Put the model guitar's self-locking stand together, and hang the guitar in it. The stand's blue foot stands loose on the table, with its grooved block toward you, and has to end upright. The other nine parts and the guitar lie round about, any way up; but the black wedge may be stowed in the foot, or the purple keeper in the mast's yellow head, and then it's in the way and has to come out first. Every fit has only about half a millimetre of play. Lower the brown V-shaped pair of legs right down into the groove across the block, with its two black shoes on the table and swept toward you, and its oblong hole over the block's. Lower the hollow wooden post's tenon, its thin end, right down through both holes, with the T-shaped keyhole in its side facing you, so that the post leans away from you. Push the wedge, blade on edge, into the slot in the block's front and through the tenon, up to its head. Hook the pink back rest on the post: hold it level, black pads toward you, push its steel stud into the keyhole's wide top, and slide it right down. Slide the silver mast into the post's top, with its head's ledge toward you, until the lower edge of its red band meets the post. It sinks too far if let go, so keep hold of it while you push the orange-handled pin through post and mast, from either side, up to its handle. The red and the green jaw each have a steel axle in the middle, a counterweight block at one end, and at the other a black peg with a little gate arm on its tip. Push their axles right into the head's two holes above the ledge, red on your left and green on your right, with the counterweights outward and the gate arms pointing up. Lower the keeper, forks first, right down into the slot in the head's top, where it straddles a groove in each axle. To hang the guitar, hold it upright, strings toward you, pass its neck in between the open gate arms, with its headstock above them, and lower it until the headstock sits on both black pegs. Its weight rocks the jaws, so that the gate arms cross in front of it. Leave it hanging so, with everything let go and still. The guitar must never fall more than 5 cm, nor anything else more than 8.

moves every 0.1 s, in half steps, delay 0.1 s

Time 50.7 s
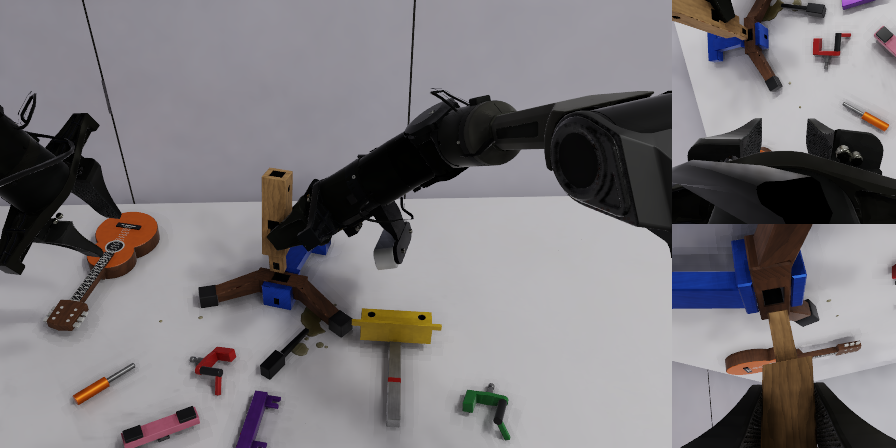C538 R481629411423563510473482405026 L439610391539588528471540413037

hold
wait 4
R502504498
R502506496
R502510496
R502512496
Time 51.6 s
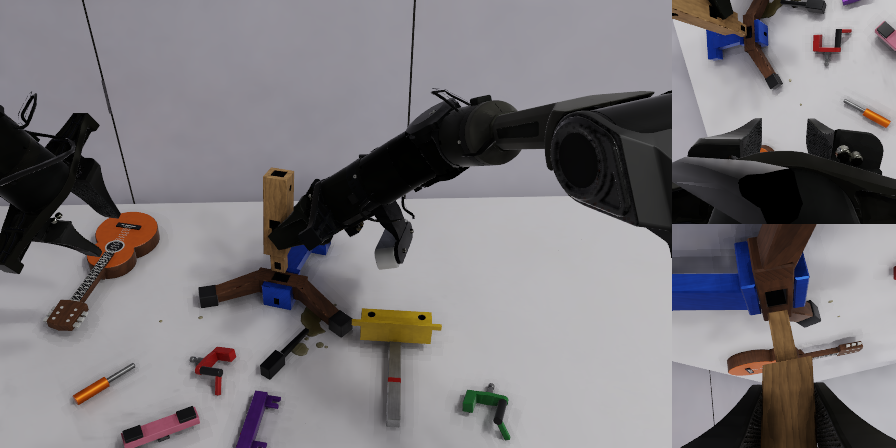C538 R482630412423563510473482405026 L438610392538588528470540413037

R500510496
R500506498
hold
hold
hold
R500504500
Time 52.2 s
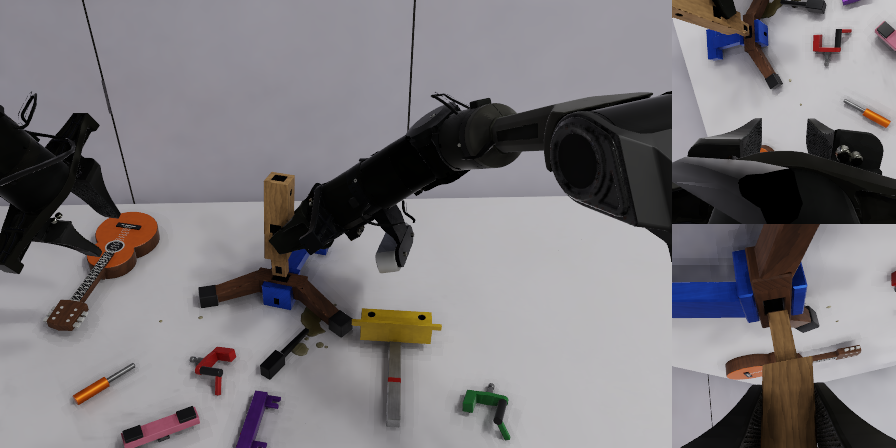C538 R482631411423564509473481405026 L438610392538588528470540413037

R502506500
R502506502
R502508502
R502508502
R502508502
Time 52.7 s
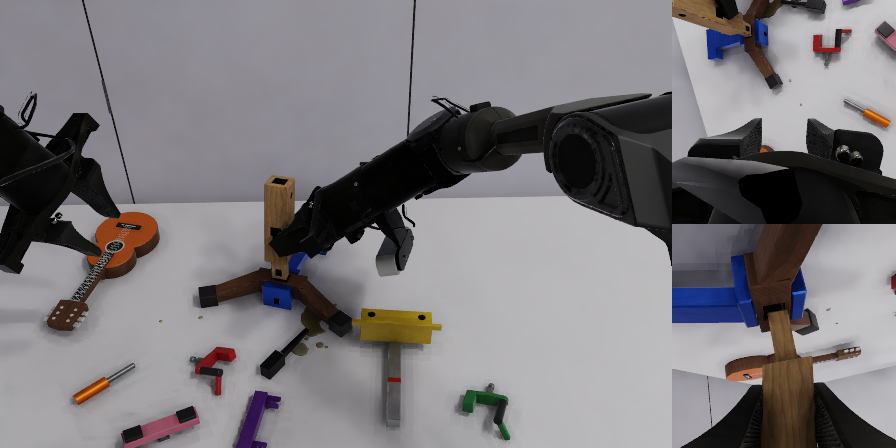C538 R482632411423563509473481405026 L438610392538588528470540413037

R502506502
R500506502
R500504502
hold
hold
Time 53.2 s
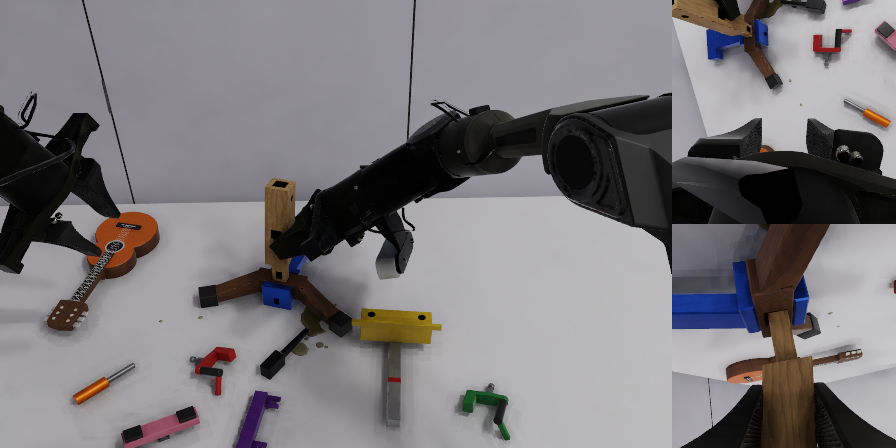C538 R482633411423563509473481405026 L438610392538588528470540413037

hold
R502504502
R502506502
R502504502
hold
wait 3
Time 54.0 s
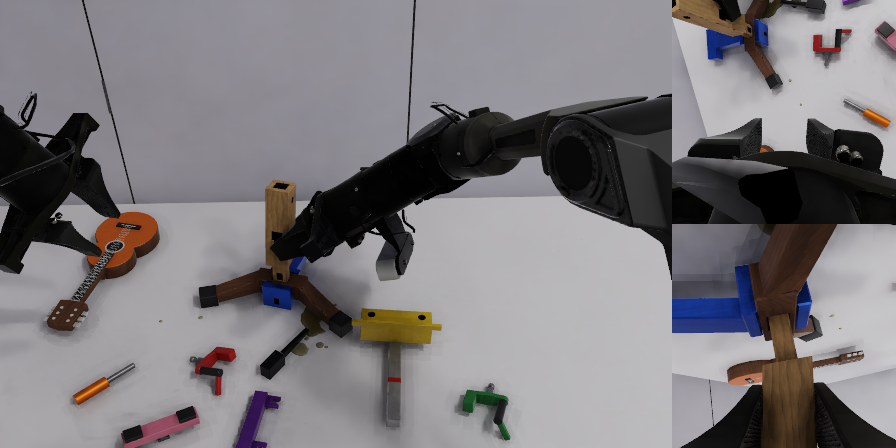C538 R482633411423563509473481406026 L438610392538588528470540413037

R502506500
R502512498
R502512498
R502514500
R502516500
R502514500
R502514498
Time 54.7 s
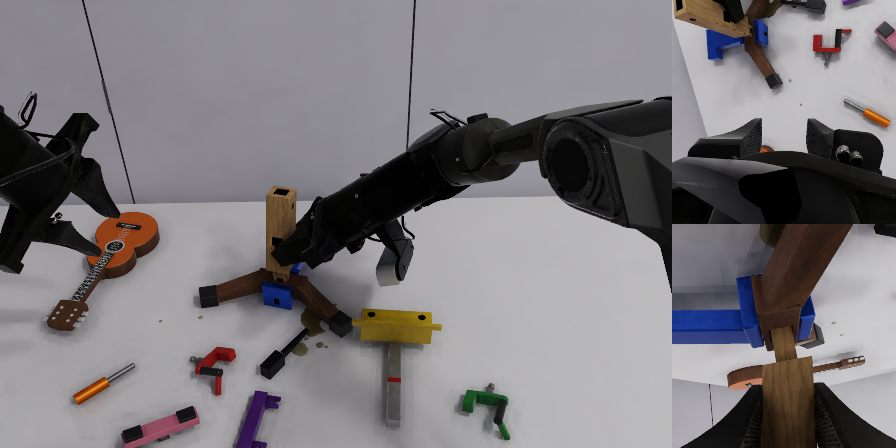C538 R482636411423563509473482405026 L438610392538588528470540413037

R500516498
R500512500
R502516498
R502516498
R500514498
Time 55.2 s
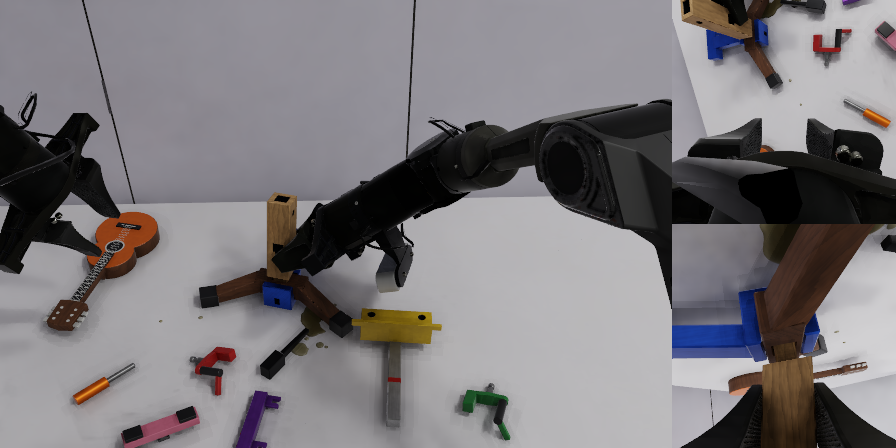C538 R482638411423563510473482405026 L438610392538588528470540413037

R500514498
R500516498
R500512498
R500508498
R500504498
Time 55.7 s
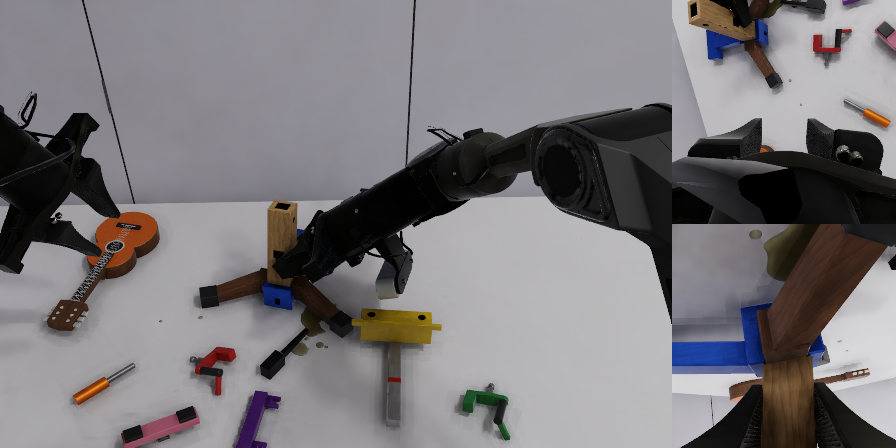C538 R482640411423563510473482405026 L438610392538588528470540413037

R500504498
R500504498
R500504498
R500504498
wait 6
R500500500500500500521
R498498500500500500521
R498498500500500500516
R498490502
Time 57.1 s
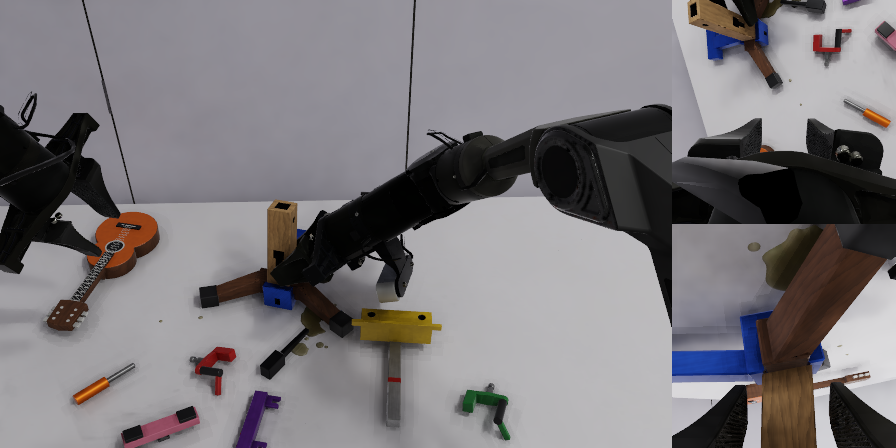C538 R482642411423564510473481406044 L438610392538588528470540413037

R498486504
R498488504
R498488504
R498486504
R498488504
R498488502
R498488502
R498490502
R498490502
R498490502
R498492502
R498494502
hold
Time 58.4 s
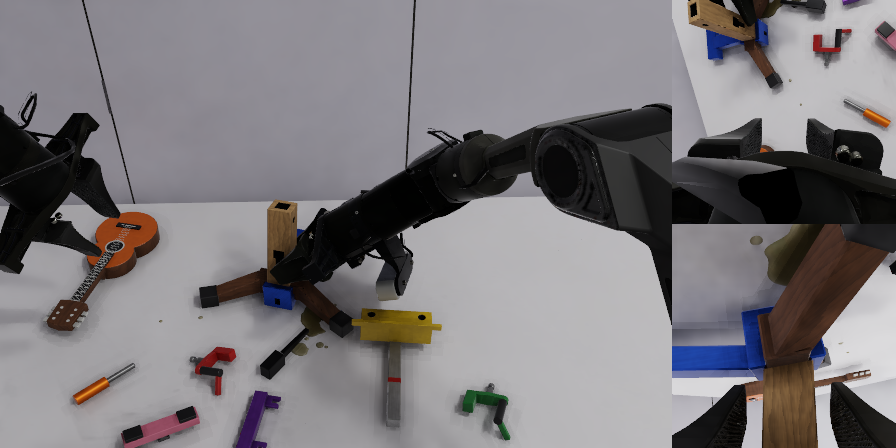C538 R482641411423563510473482406045 L438610392538588528470540413037

hold
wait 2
R534476494
R567452488
R594450462488498495500
R608462440479496489500
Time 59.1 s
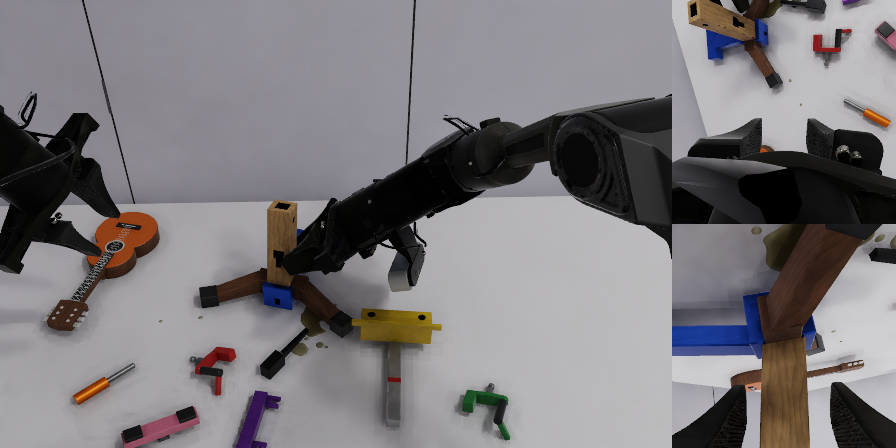C538 R490633410423563510473482405045 L438610392538588528470540413037

R564500402480476473488
R517532375484456461488
R482552365495436450494
R468560364503424442500
R475554386516420437500
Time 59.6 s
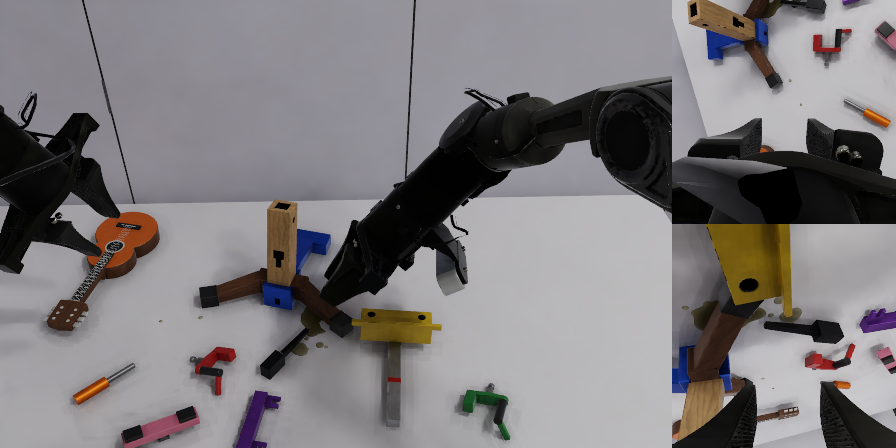C538 R495635390440579487493479402034 L438610392538588528470540413037

R483546409526422435500
R490538437536426436500
R495532456542428436500
R487514479552432441500
R478500493559436443500
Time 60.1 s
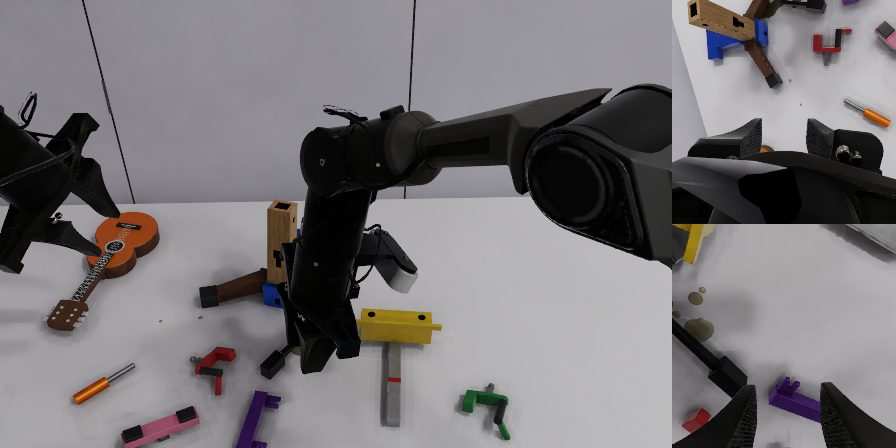C538 R489639374487598488542494409034 L438610392538588528470540413037

R459486508565438450500
R447478515569440454500
R450512525557450453500
R458548532545458453500
R482558529524476461500
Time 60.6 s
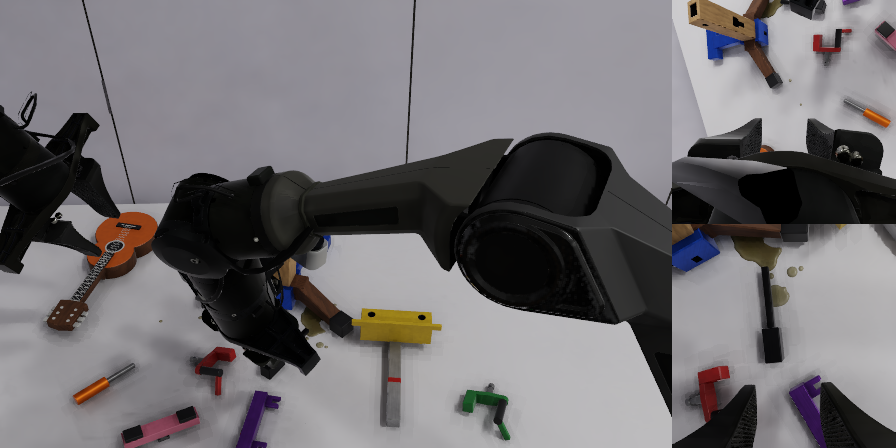C538 R478636375515593533577510437034 L438610392538588528470540413037

R503552522512488473500
R509530515505496486500
R508516508502498492500
R506512504
R506514502
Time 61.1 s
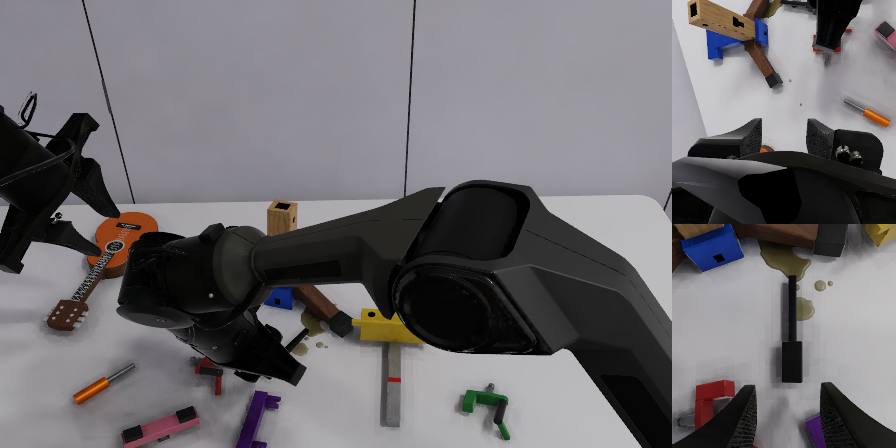C538 R476642379524588542582504443034 L438610392538588528470540413037

R506514502
R506514502
R506512502
R504506502
R502502500
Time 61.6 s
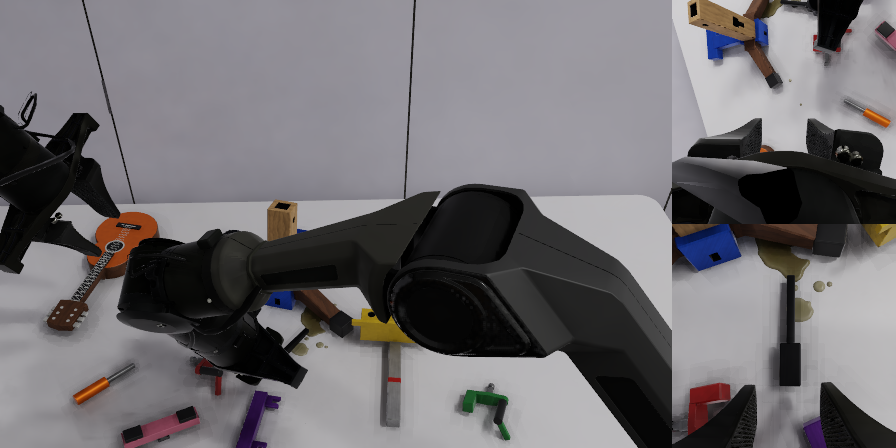C538 R477643379525587542583503444034 L438610392538588528470540413037

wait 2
R506512506498502496500
R507520510498504492500
R509524511498506492500
R510522509500502494500
R508516508
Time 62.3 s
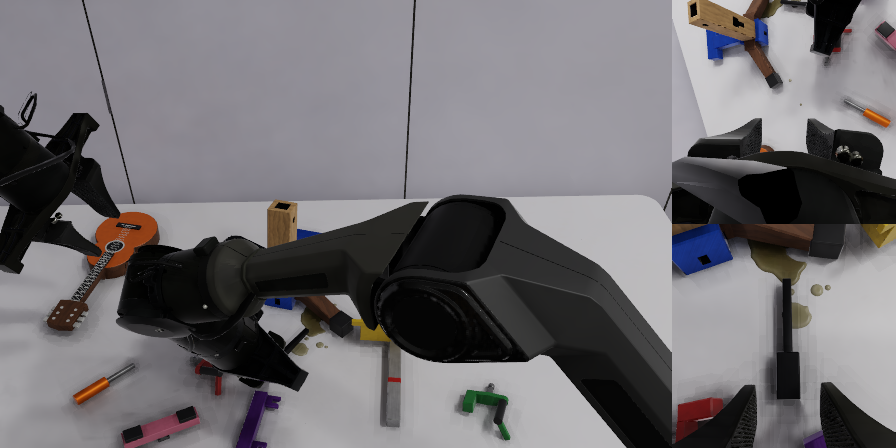C538 R478647380530586541581499441034 L438610392538588528470540413037

R506514508
R504516508
R502516504
R502516504
R502516502
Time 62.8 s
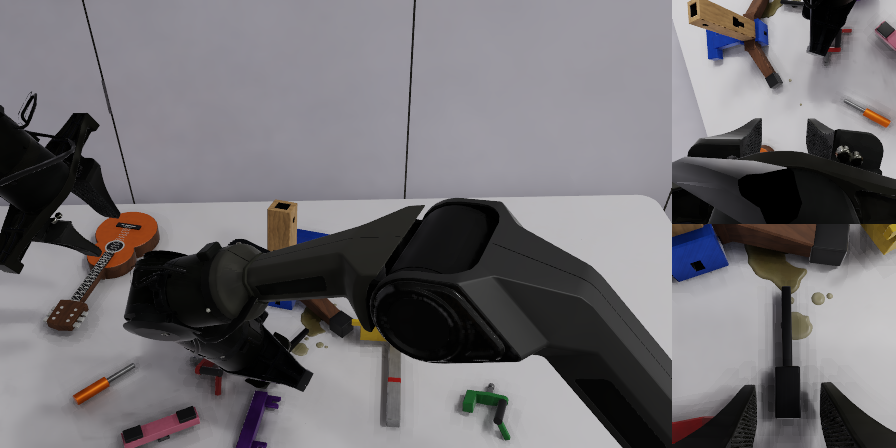C538 R479649382531586541581499442034 L438610392538588528470540413037

R502512502
R500510500
R500508500
R500506498
R500506498
R498506498
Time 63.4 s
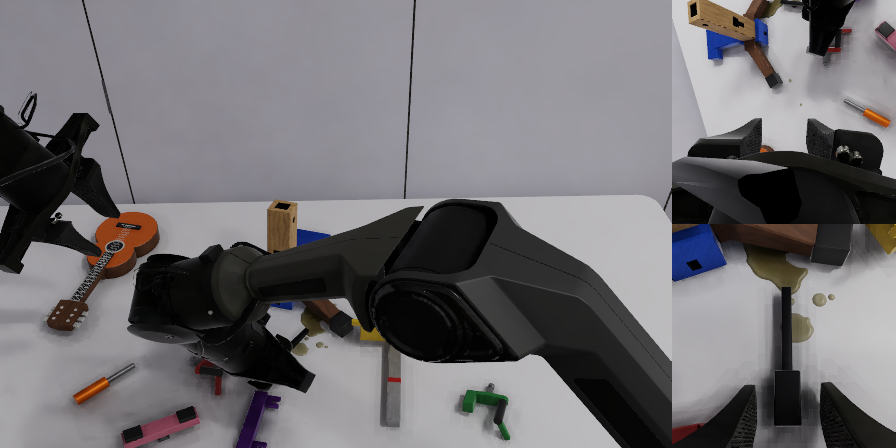C538 R480650382531586541581499442034 L438610392538588528470540413037

hold
hold
R500502500500502500467
R500500500498502500467
R500500500498500500482
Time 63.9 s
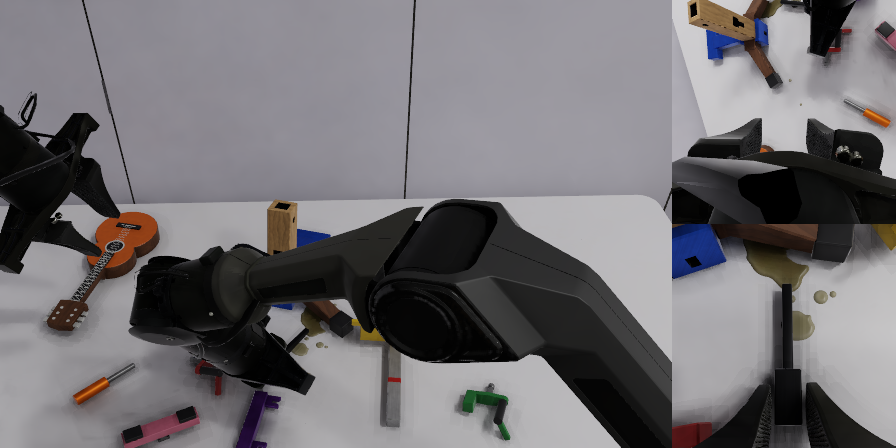C538 R479650382530586541581499442013 L438610392538588528470540413037

R500500500500500500488
R500500500500500500488
R500500500500500500488
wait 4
R500484498
R498470498
R490464501500486500490
R480460507498472502490
R467476514498454502490
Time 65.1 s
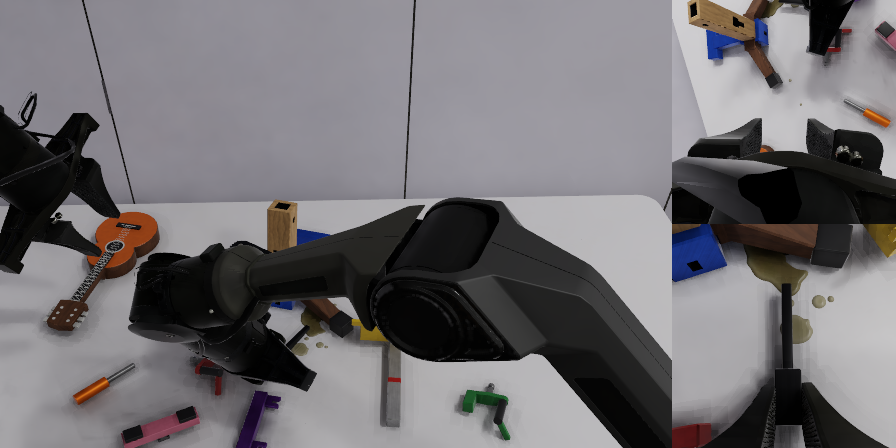C538 R479649382530586541583498444013 L438610392538588528470540413037

R461496520500440502490
R471508524502452502490
R484510529502468502490
R492500528504486502490
R499498520502492500490
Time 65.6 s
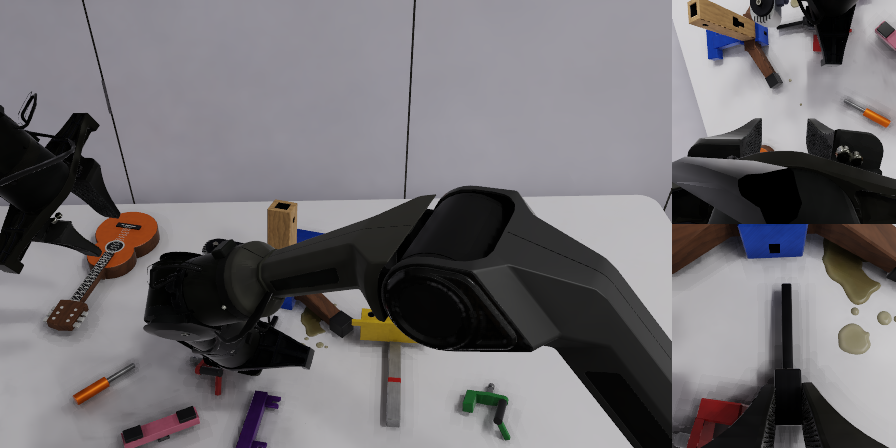C538 R474650385517587546595498469014 L438610392538588528470540413037

R497498510
R496496506
R494496504
R494494504
R492494504
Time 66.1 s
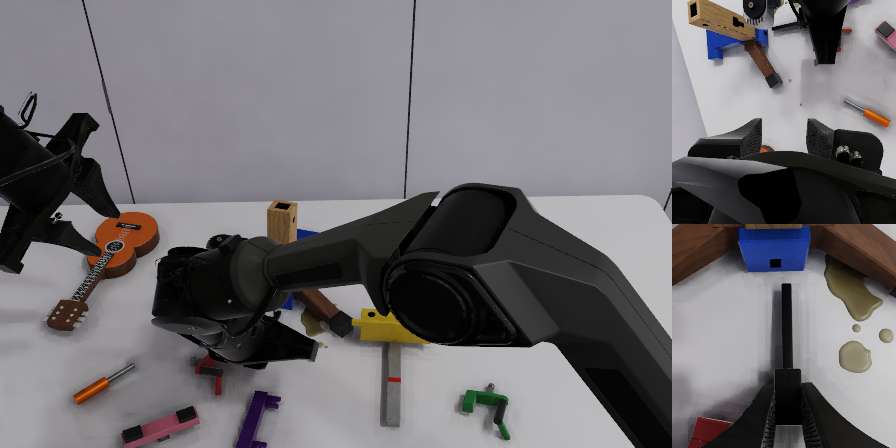C538 R475650387517587547596497471014 L438610392538588528470540413037

R494496504
R494496502
R498496502
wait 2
R500496504502500502490
R500496506
R502496508
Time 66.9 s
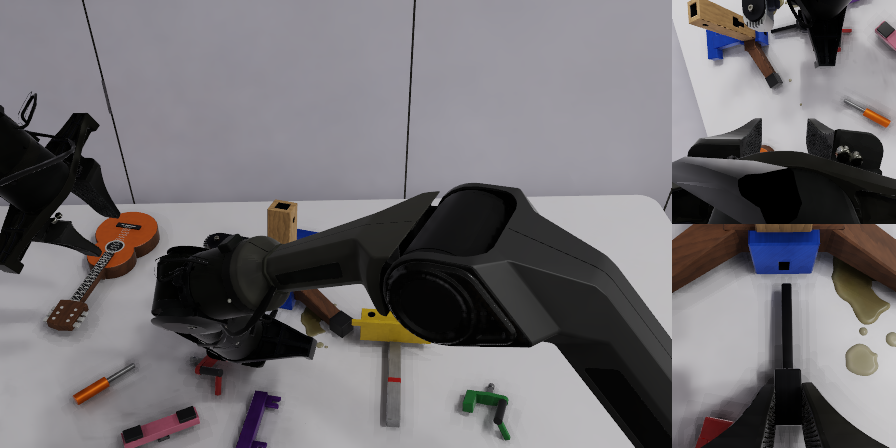C538 R474650388515587548596498472014 L438610392538588528470540413037

R504498506
R504498504
R502496504
R502496502
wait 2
R502498502
R504496504
R504496506
R502498506
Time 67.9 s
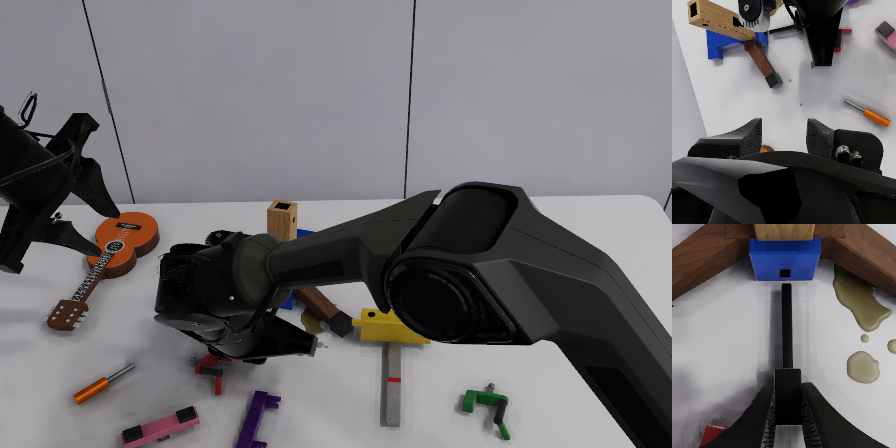C538 R474650389515587548596499472014 L438610392538588528470540413037

R502498506
R500496506
R500498506
R498498506
R498498508
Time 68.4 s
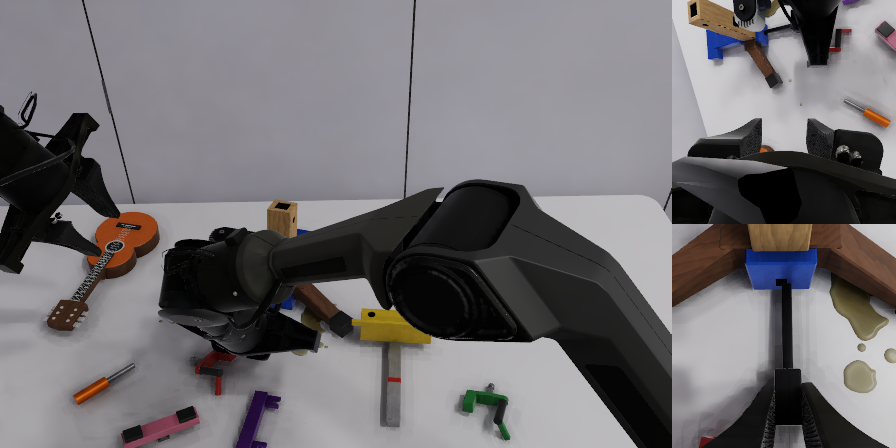C538 R475650390515587548596498472014 L438610392538588528470540413037

R500498508
R500498508
R500500506
R500500506
R500500506
R500498506
R502500506
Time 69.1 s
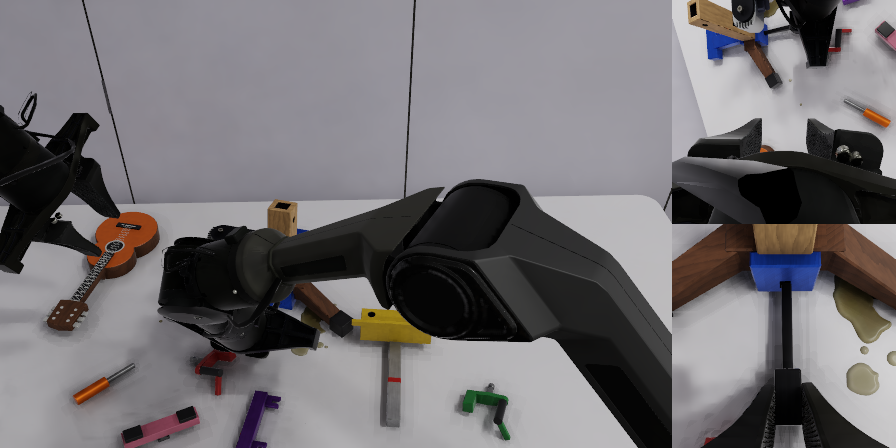C538 R475649391515586548596499472014 L438610392538588528470540413037

hold
R500504496
R500504494
R500504494
R500502496
R500502496
R502504498
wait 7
R504500504
R505500510
R505500510
R505500514
R505498518
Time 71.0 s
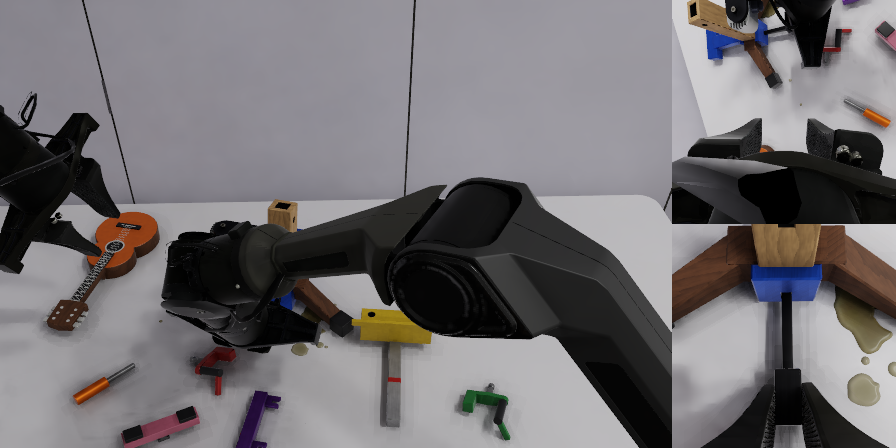C538 R475649392515586548596499473014 L438610392538588528470540413037

R505498518
R505498520
R505496520
R505496518
R503496518
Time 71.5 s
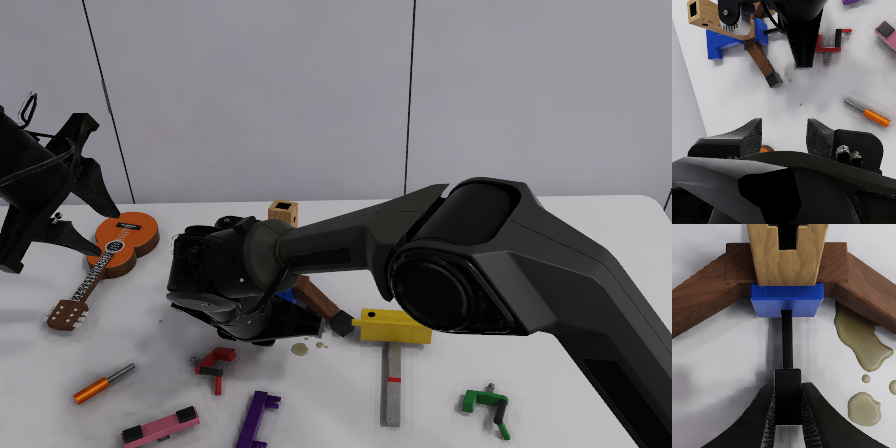C538 R476650395515586548596499473014 L438610392538588528470540413037

R503496520
R503498518
R503496518
R503496520
R503496518
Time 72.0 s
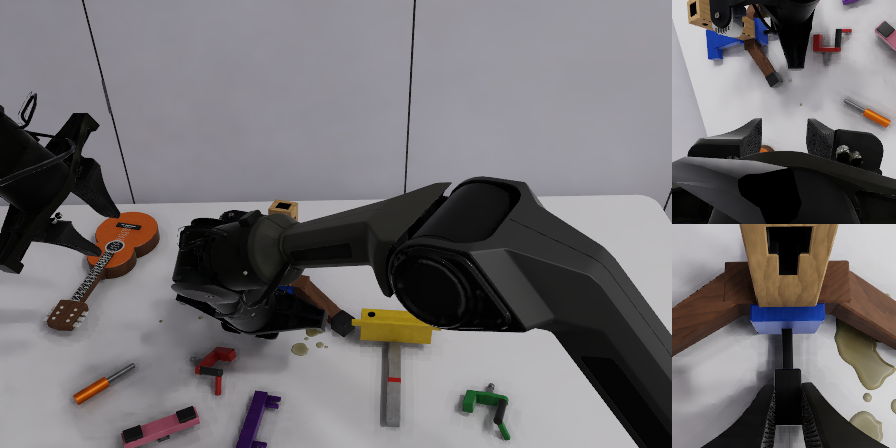C538 R477650398515586548596499473014 L438610392538588528470540413037

R503496518
R503496518
R503496518
R503496518
R503496520
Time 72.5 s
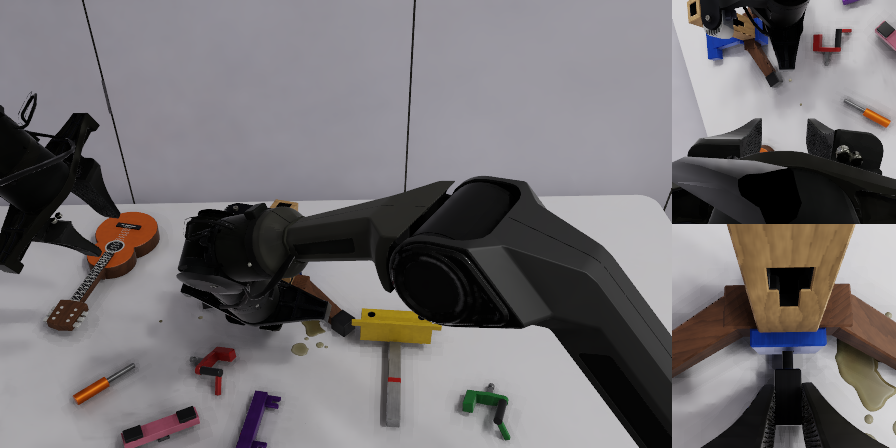C538 R478650400515586548596499473014 L438610392538588528470540413037

R503496516
R501496512
R500498506
R500498506
R500496506
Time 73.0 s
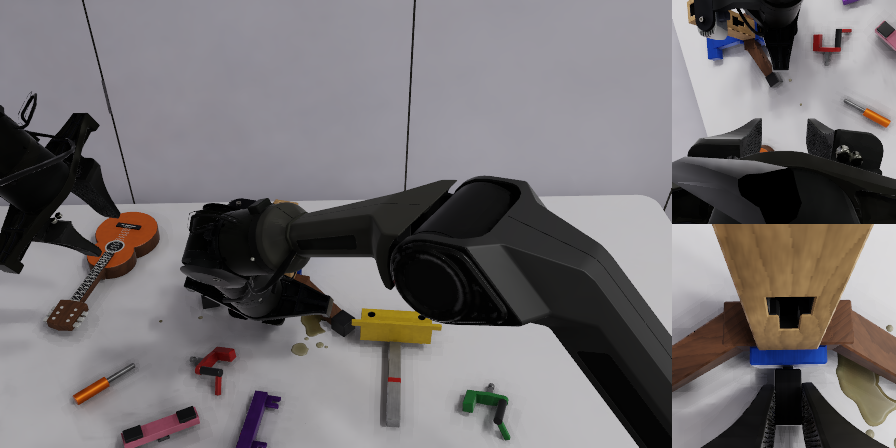C538 R478650402515586548596499472014 L438610392538588528470540413037

R500498504
R500498504
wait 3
R498498502502500500521
R498500500500500500521
R498500500500500500515
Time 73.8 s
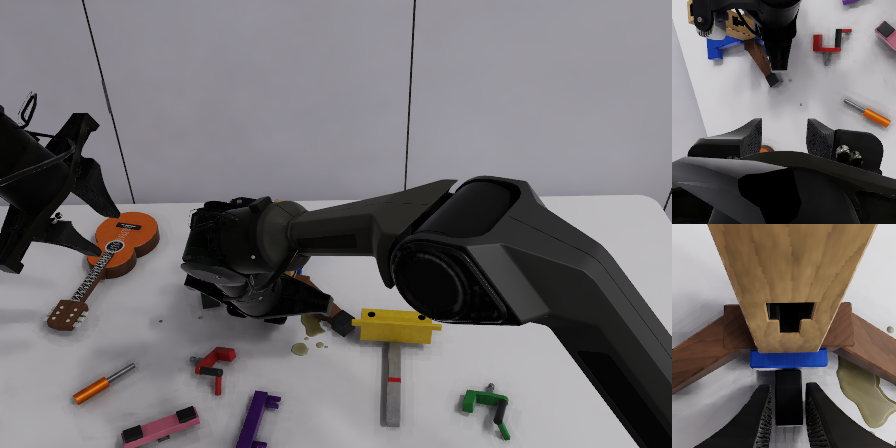C538 R478649402515587548596499472032 L438610392538588528470540413037

hold
hold
R498500496
R498500496
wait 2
R487470479500494500500
R474440462502488502500
R444426431500470504500
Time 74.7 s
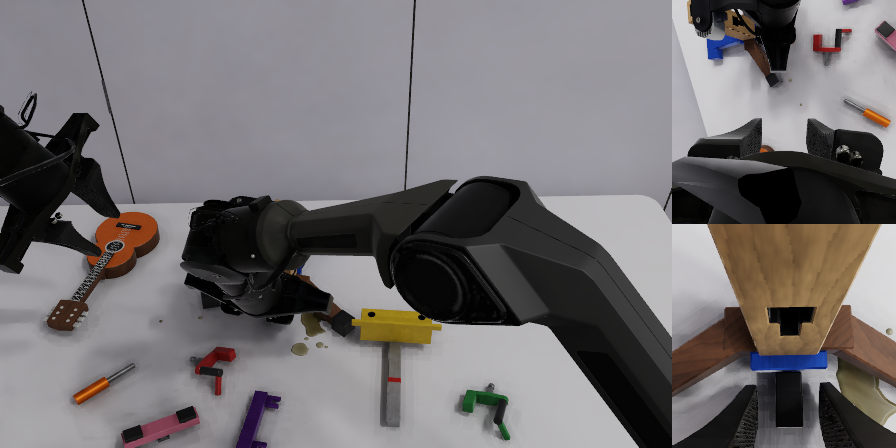C538 R478648402515587548596499473033 L438610392538588528470540413037

R419422409496456508500
R411444381488444507500
R414466363482440507500
R423484353480438507540
R427490349480438505540
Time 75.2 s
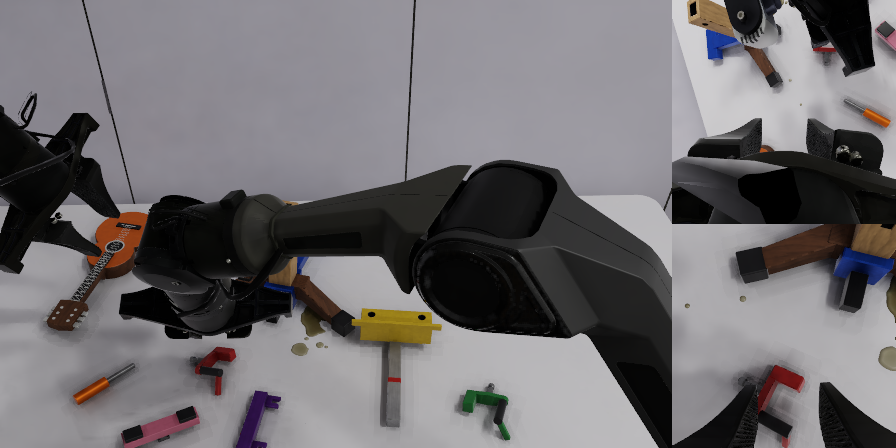C538 R463638380498590543600500504040 L438610392538588528470540413037

R441510372486442499540
R452526397494446494528
R471528440498464496515
R484524471500480498500
R493518488500492500500
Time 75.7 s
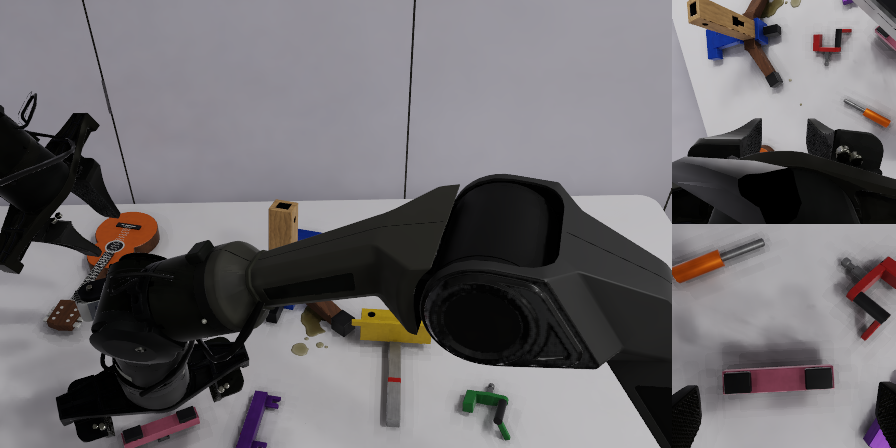C538 R453641358487593533592498540095 L438610392538588528470540413037

R496512496
R498506498
R496504498
R498504500
R498504500
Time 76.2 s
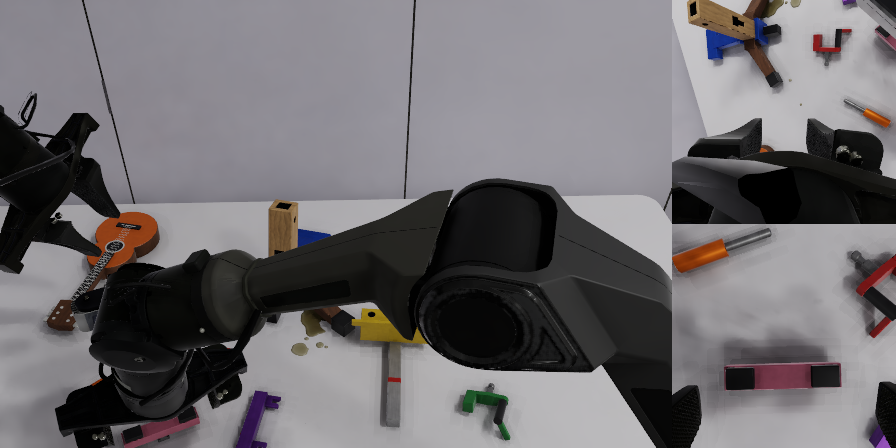C538 R453642358487594533592498540095 L438610392538588528470540413037

R498504500
hold
hold
hold
hold
